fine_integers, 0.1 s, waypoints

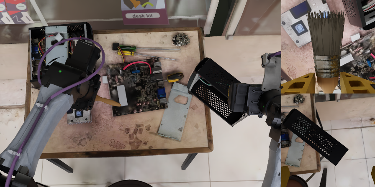R 280 -280 300, 48 -1 -88, 0 -100 1, 93. L 299 135 134, 13 -5 -99, 96 -25 14, 25. Camera 54 -22 1052, 27 1 -96, 6 -100 0
28018,-28034,29984,30372,-13,7690,9300,29943,13511,13425,23880,18510,1145,2505

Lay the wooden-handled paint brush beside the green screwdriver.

28009,-28031,29993,30371,-13,7694,9300,34514,10568,13819,22904,18599,2612,0
